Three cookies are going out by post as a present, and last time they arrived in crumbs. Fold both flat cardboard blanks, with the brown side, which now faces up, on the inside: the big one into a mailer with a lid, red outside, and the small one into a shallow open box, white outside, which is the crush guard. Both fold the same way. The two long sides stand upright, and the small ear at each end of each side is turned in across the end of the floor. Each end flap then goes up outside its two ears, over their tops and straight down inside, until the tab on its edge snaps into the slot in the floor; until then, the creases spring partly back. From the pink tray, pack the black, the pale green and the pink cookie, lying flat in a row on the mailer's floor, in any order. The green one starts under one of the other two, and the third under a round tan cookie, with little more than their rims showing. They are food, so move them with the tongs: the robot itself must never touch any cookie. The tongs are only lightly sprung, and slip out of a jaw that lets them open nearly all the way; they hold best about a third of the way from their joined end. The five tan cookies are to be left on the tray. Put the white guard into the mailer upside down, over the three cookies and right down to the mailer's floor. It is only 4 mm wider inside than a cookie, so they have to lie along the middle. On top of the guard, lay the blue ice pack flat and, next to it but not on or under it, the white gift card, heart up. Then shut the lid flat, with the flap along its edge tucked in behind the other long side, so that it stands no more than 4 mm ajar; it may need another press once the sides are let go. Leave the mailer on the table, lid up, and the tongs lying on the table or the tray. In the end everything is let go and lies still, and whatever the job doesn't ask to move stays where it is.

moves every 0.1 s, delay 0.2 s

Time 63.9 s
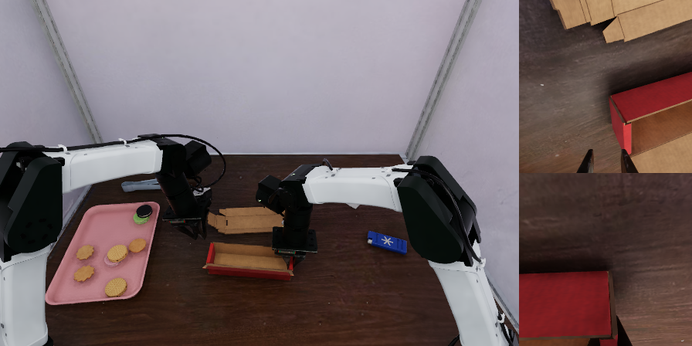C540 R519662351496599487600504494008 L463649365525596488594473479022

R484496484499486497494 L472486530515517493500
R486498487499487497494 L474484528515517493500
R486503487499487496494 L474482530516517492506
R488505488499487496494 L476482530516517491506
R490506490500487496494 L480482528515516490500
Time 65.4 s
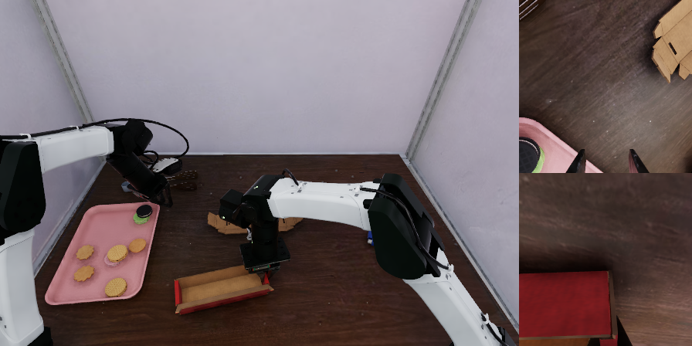C540 R504663343500599486597503525008 L437648391537592509577475441034

R504502500 L502488510504505494500
R502502500 L504488508503504494500
R502502500 L506488506502503495500
R502501500 L507488503502503495500
R502501500 L507488502501502495500
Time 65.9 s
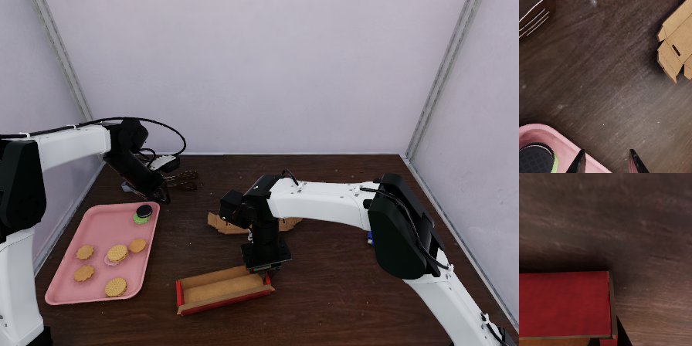C540 R505663343502599486597502525008 L435648394539591511574476437034

R501501500 L507489502501502495500
L507489502501502495500
L506490501501502496500
L503494499
L501498497
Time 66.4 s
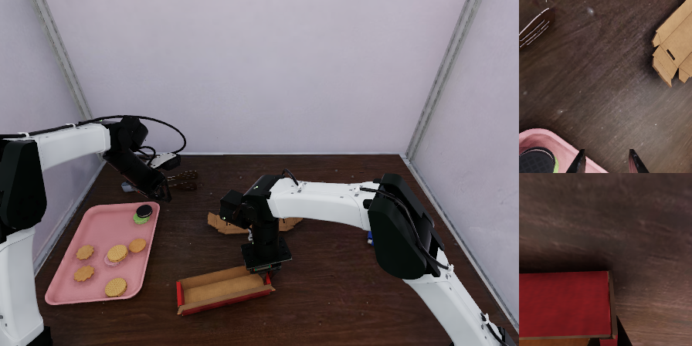C540 R505663343502599486597501525008 L437645395542590512572475436034

L500500497
L499500498
hold
hold
hold
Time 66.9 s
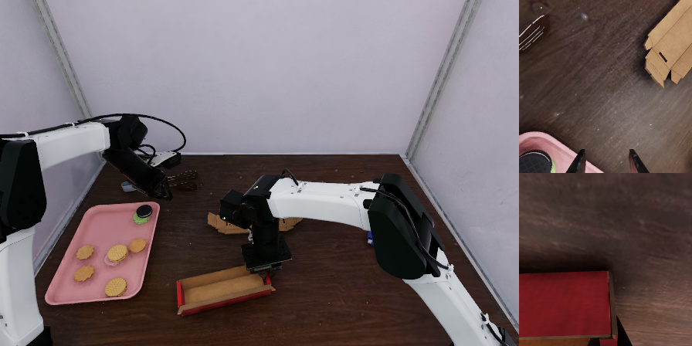C540 R505663343502599486597501525008 L437645395544589511571473435034

L490499512504503499507
L480498523508507497507
L473498530510509495505
L470500532511511495515
L473501530512514494515
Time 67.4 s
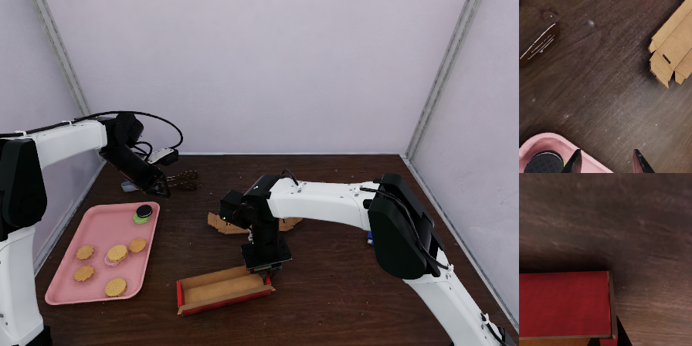C540 R505663343502599486597501525008 L434644399545588514569475433040

L479500528512515494509
R500501500500500500516 L479499528513516494500
R500501500500500500516 L477498528512516493500
R500501500500500500513 L478498526512515493500
R499497500 L477499526512515493500
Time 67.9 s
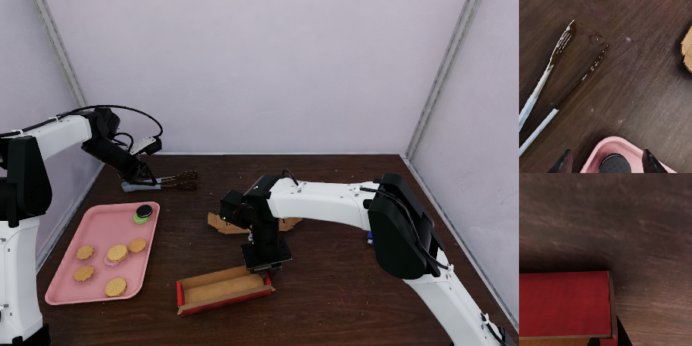C540 R505663343503599486597501525015 L421643413553582521559482422055

R498493501 L478501524511515493500
R497493501 L483500522510515493500
R497477501502499504500 L490507518511514494500
R496461502502498505500 L497514510511513495500
R496452502502498505500 L502516506510512495500
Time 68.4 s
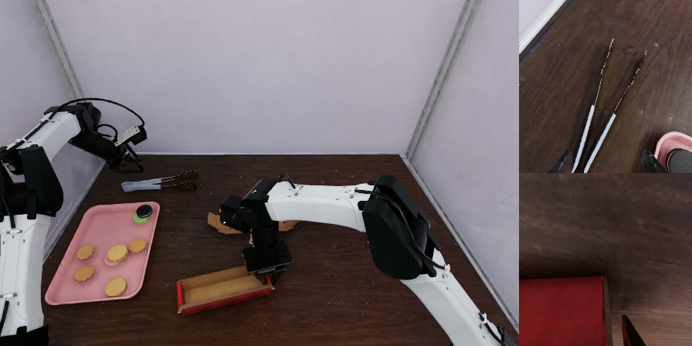C540 R507665342505599485597499525022 L409643429561574528545496411055

R495446506503495510500 L513523506510512494500
R495447508504491514500 L520535507508513492500
R498452509504489516500 L525544505507513491500
R501460518504486518500 L522536503504511493500
R504469528504484520500 L519523501503508495500
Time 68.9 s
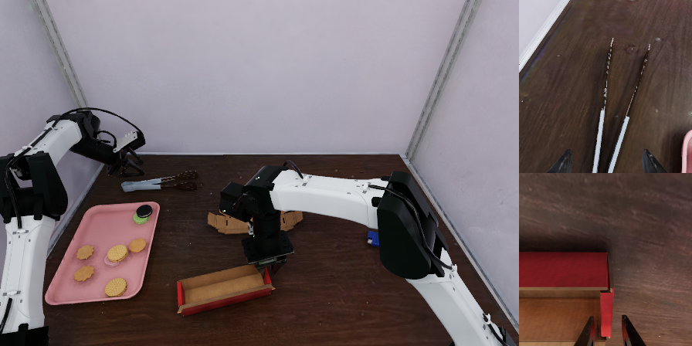C540 R506655343501599487595503530022 L410649430568568527534502406055

R504478536504482522500 L514508501503505497500
R501482540505481525500 L513498502504504497500
R498483540506479526500 L513496502503503498500
R495482539507477527500 L513497501502502498500
R494480540508477528517 L511498500
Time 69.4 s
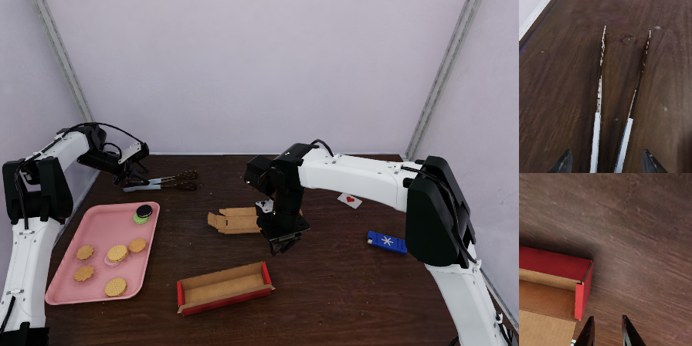C540 R512649353487598488588517544022 L411657430572565524529503404055

R494480539508476529517 L507499500
R495479539508476529532 L502497499
R495479538508476529522 L500495500
R495480538508476528535 L497495500
R493482540508476528522 L497495500
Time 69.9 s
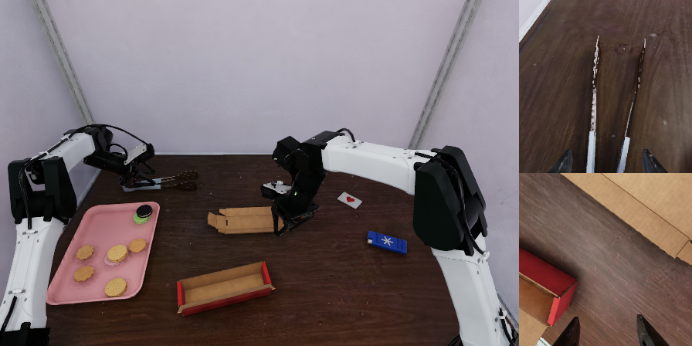C540 R517647369465593487569535563059 L416658430574564522526504404055

R492486541508476528528 L497494500
R495491538506476527515 L497494500
R495492523504481521509 L497494500
R494498516504482520500 L497495500
R493501509503483520500 L497497500
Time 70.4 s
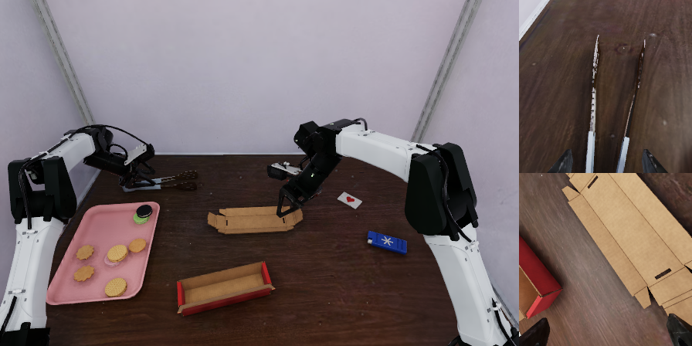C540 R519645384448584485546543578093 L416658430574564522526503404055

R492502511503484520500 L498500500
R491505509503486519500 L498502499
R493505506503489517500 L498502499
R492501503503491515500 L499502499
R490500501503492515500
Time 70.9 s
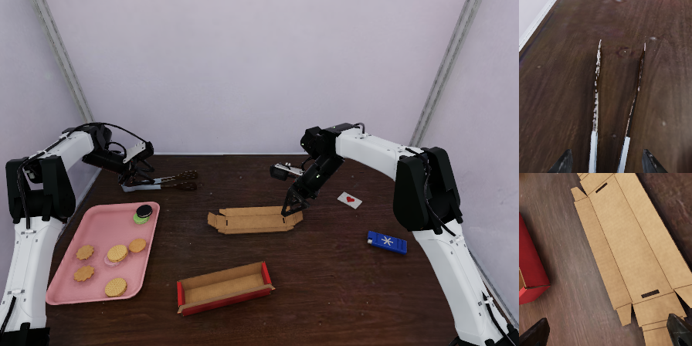C540 R520650388440577477527547584094 L415656430574564523527504404055

R491504501502493514500
R493508501501493513500
R494508503501494512500
R494506503500495511500
R493502503500497510500
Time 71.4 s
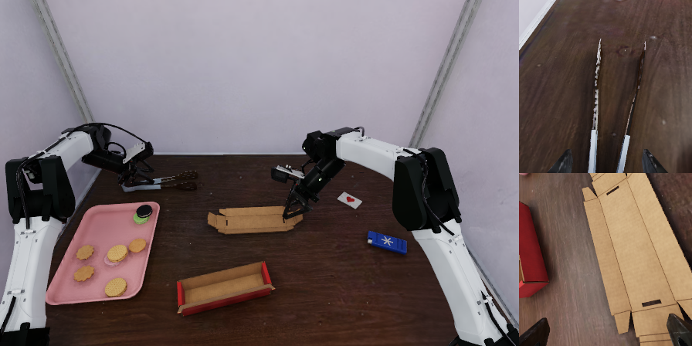C540 R519652387436572474516546587094 L415656430573564523527504404055

R493498503500498509500
R493496504500499509500
R493496504500499508500
R494496504500499508500
R494496503500499507500
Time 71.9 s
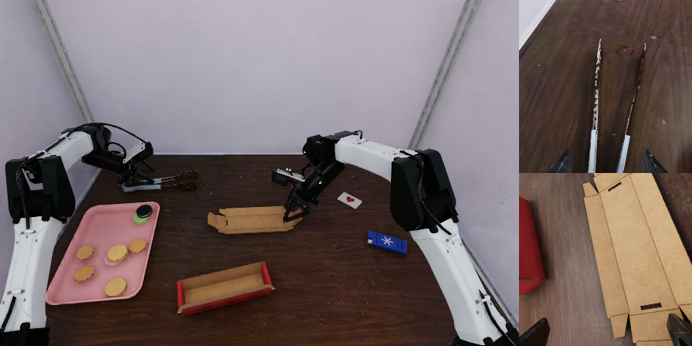C540 R519654387434570472512546588094 L415656430573564523527504404055

R496496503500499506500
R497495503501500504500
R497496502
R498496502
R499497501
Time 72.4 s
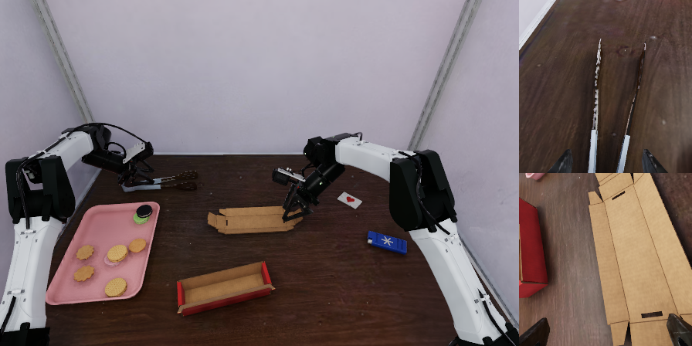C540 R518654388431566471509548587094 L415656430573564523527504404055

R500498500
R500498500
R500498499
R500498500
R500498500
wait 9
L499508501500501500500
L499515501
L499519501500502500500
L499519501
L498523501
L498525501
L498528501500503500500
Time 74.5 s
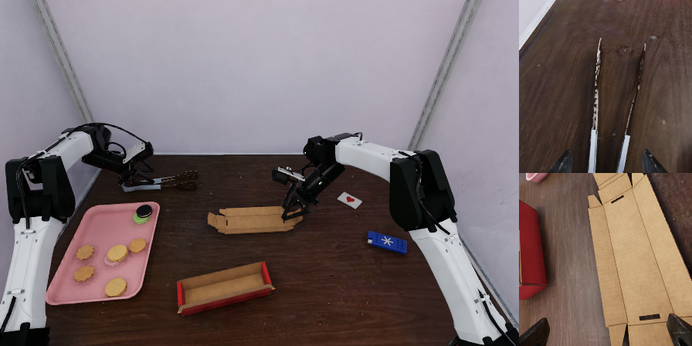C540 R518654388430566472509547588094 L415656430573564523527504404055

L498529501
L498529502
L497527503
L497522503
L497520504
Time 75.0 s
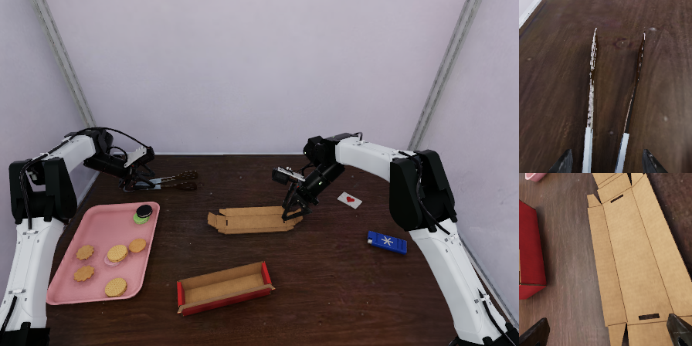C540 R518654388430566472509547588094 L415660430574564521526503403055

L497519503
L497518503
L498518503
L497519502
L498517502
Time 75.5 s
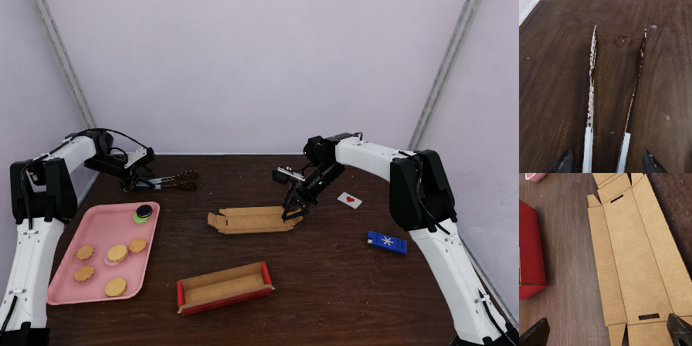C540 R518654388430566472509547588094 L415661430574564522525504403055

L498510502
L498502502
L499497502
L500497502
L500497502
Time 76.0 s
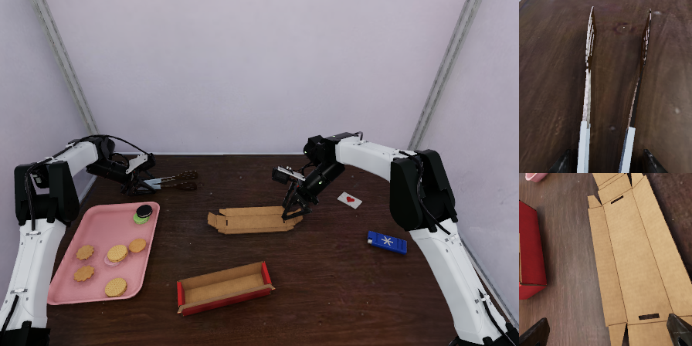C540 R518653388430566472509547588094 L415667430574564521524503403055

L500497502
L500497502
L500498501
hold
hold
hold
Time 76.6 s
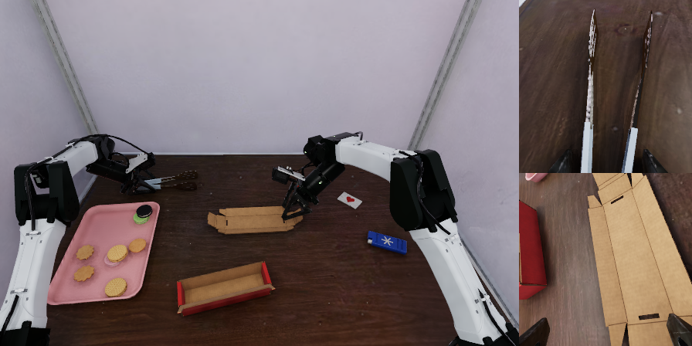C540 R518653388430566472509547588094 L414666431574564521524504403055

L500499499499500500460
L500499499499500500460
L500499499499500500468
L500501498499500500492
L500502498498500500494
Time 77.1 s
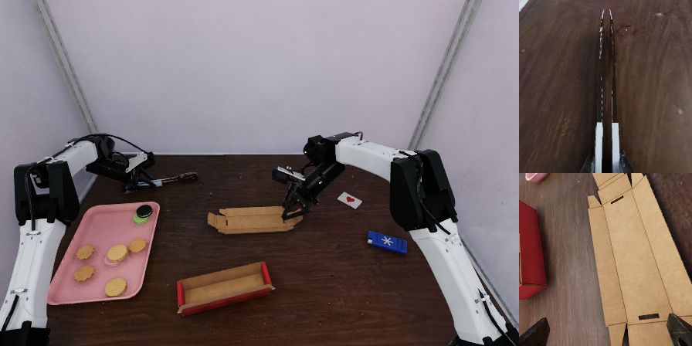C540 R518653389430566472509547588094 L414665431574564522524505403016

L500501498499500500494
L500501499499500500494
L500500499499500500504
hold
hold
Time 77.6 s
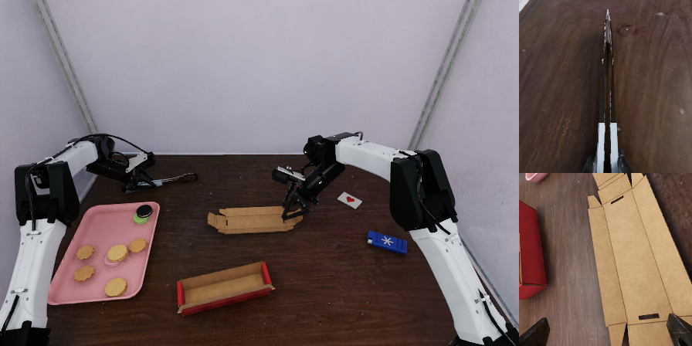C540 R518653389430566472509547588094 L414666431574564522524505403016

hold
hold
hold
hold
L502479493498498503500
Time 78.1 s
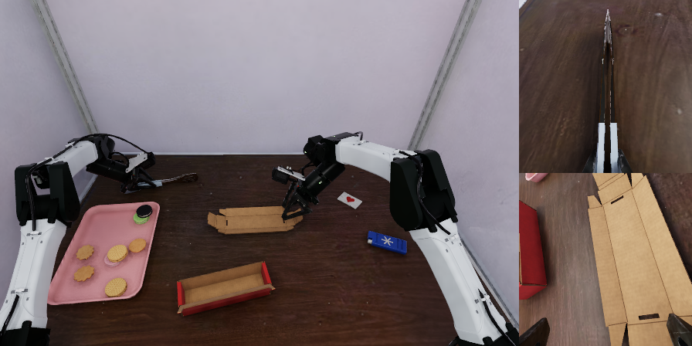C540 R518653389430566472509547588094 L414666431574564521524504403016

L503458486496496506500
L502441473493493510500
L500424465493490514500
L502433473496492511500
L499446472497492511500
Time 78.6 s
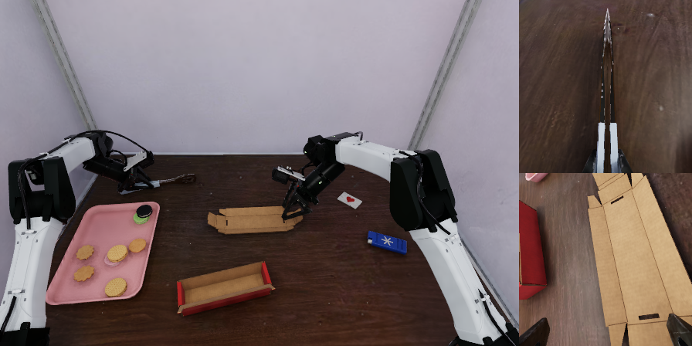C540 R518653389430566472509547588094 L413661426570568519527499404016

L497467468494492511500
L494483457489491512500
L496485469492493510500
L494476469495492511500
L493474466495492511500
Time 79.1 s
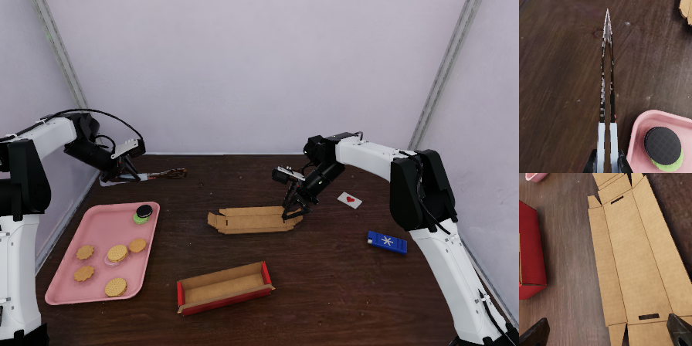C540 R518653389430566472509547588094 L410646414559578519536496407016

L491476457493490513500
L491473455493490514500
L490473453492489515500
L490477454492489515500
L490480452490489515500
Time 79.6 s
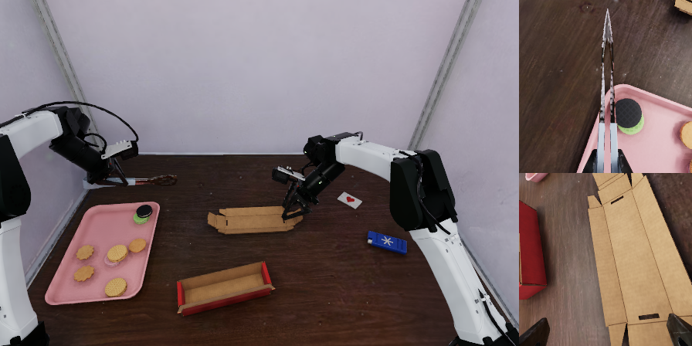C540 R518653389430566472509547588094 L406639402547587518545494411016

L490482450489488516500
L491484453490489515500
L491484451489488516500
L491484449489488516500
L491486453490488515500
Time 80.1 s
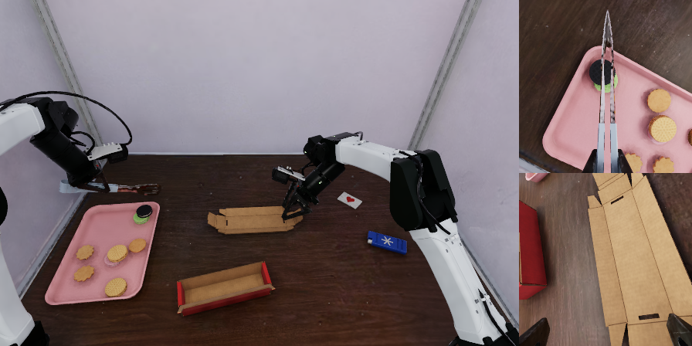C540 R518653389430566472509547588094 L402632388530594513556494417016

L490486451489488516500
L490486449488487517500
L491489455489489515500
L491490452489488516500
L490491453490488516500
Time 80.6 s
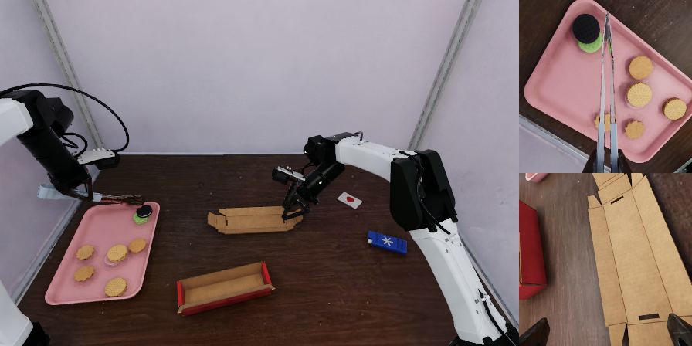C540 R518653389430566472509547588094 L398626374514599505566495425016

L490492453491488516500
L492493464494491513500
L492500470495494510500
L491506476496496508500
L491511477496497506500
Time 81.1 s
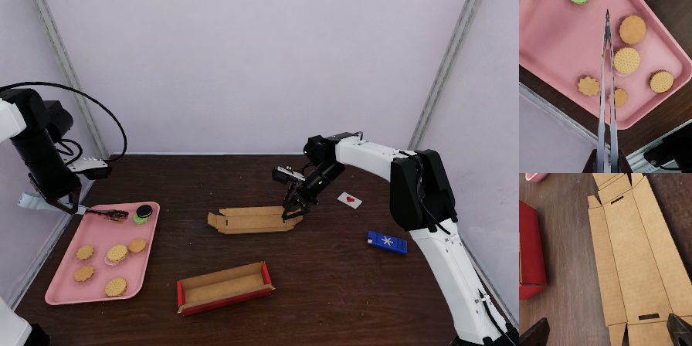C540 R518653389430566472509547588094 L396623361500600497574498433016

L492509481498498506500
L492506485500498505500
L491505489501497505500
L491505490502497505500
L491506490501497505500
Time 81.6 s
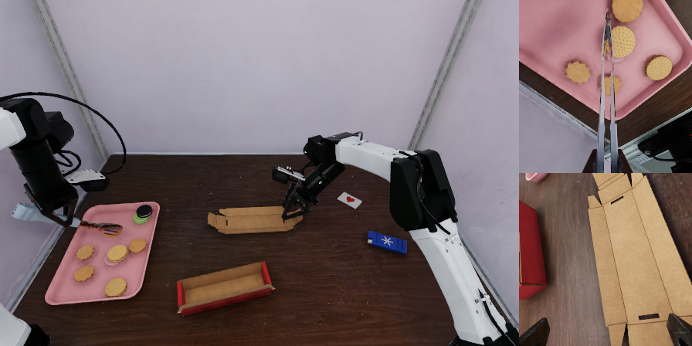C540 R518653389430566472509547588094 L395626355497600491575496434016

L491506491501498505500
L492504493502498504500
L493502495502498504500
L494501496502499504500
L495500496502499504500
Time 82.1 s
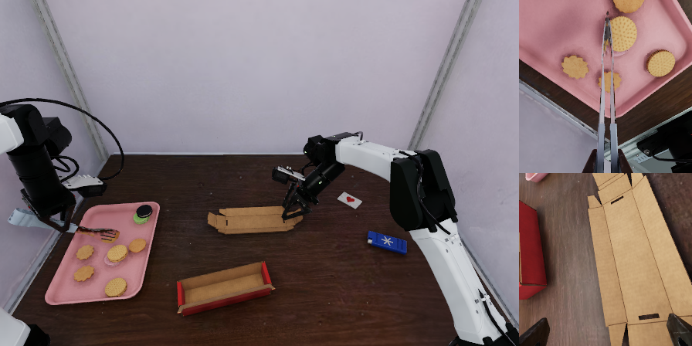C540 R518653389430566472509547588094 L393628353496599490576496435016

L495500496502499504500
L495500496502499504500
L496500497502499503500
L497500498
hold
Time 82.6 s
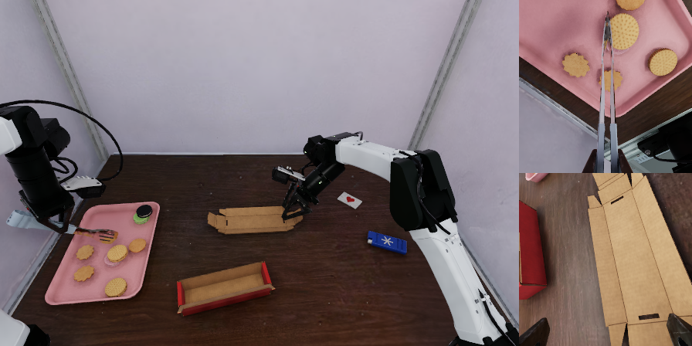C540 R518653389430566472509547588094 L393628352495599491576498435016

hold
hold
hold
hold
hold
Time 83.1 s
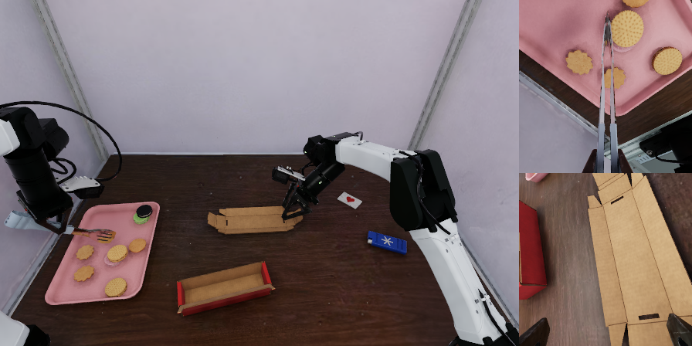C540 R518653389430566472509547588094 L392628352493599492577500436016

L500506500
L498512501
L497518501
L496519503502500499500
L497513505
L499506506503501499500
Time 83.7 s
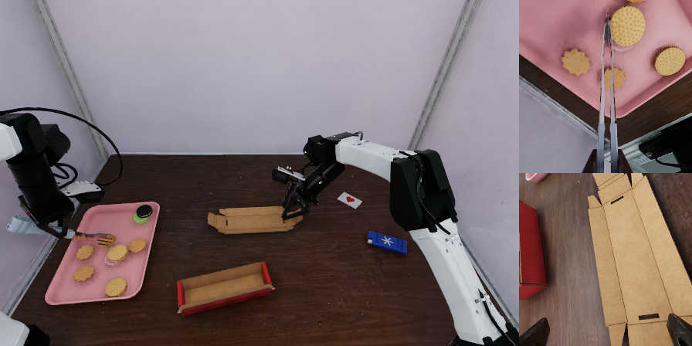C540 R518653389430566472509547588094 L392631351493599491578499437016

L504499503503502500500
L509498497
L513498492
L516498490
L518498490
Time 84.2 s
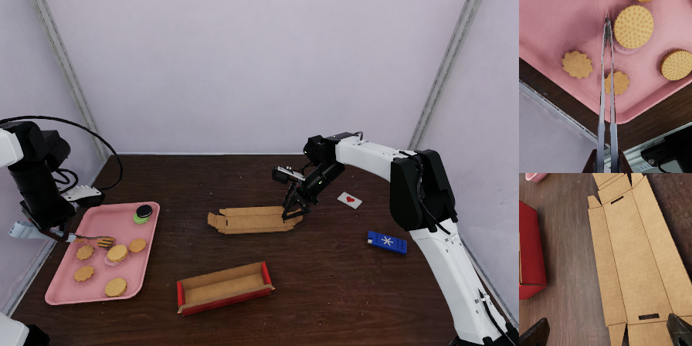C540 R518653389430566472509547588094 L391634351493599492578500438016

L518499489
L518500489
L517500488
L517499488
L517499487
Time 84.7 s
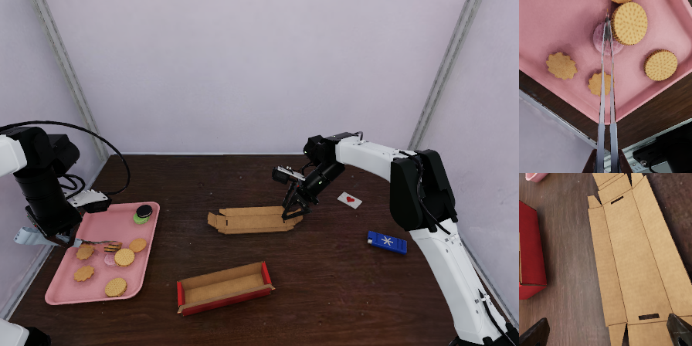C540 R518653389430566472509547588094 L397634347493600493577501436016

L513499490
L509499492
L504493497498506500500
L500488500498513502500
L499484503499521504500
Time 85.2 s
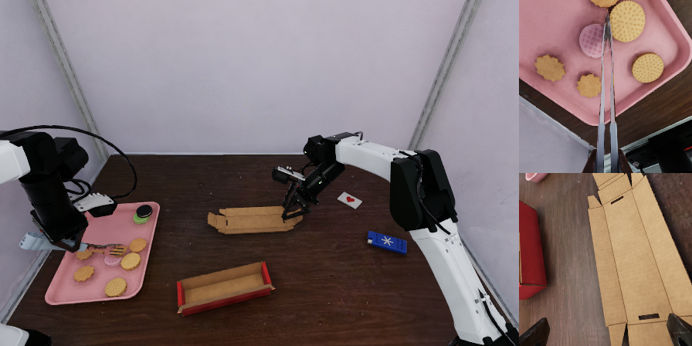C540 R518653389430566472509547588094 L400634345492600495577503436016

L497481507500526506500
L497481509500529507500
L497482509500531508500
L497483510499531509500
L496483511499532509500
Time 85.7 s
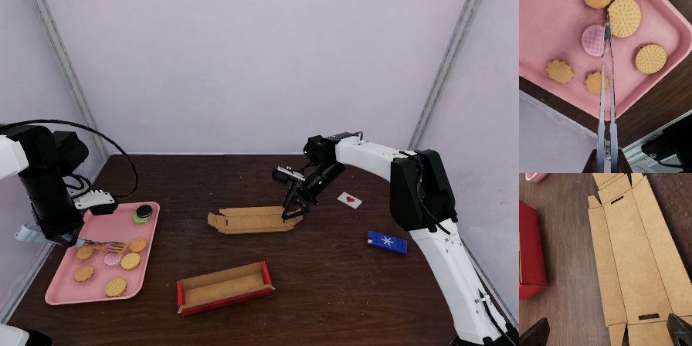C540 R518653389430566472509547588094 L400630346487599498564506423016

L495484512499532509500
L494485513499532509500
L494488515499532509500
L494489517500532509500
L495491519501532509500
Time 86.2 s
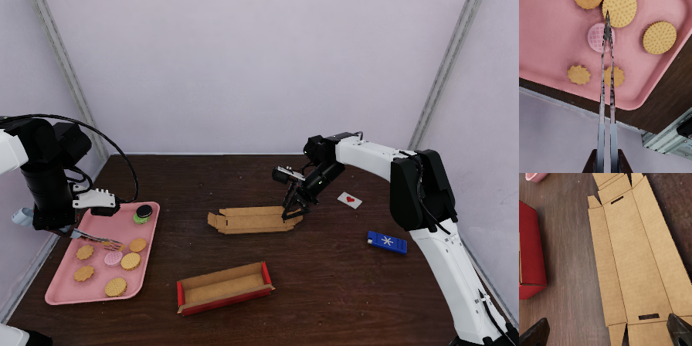C540 R518653389430566472509547588094 L398626349479598504536511407016

L496492521502532509500
L497493522503532509500
L497494522503532509500
L498495520503532509500
L499497518503533509500
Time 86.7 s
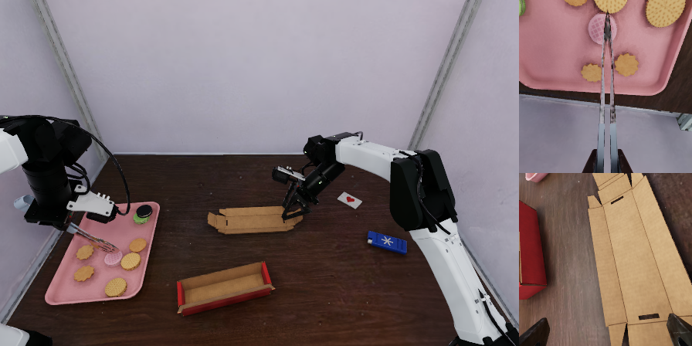C540 R518653389430566472509547588094 L395625354473595512500513401016

L500498517502530509500
L501498516502528508500
L501497515502523507500
L501498513502519506500
L502500511501514505500
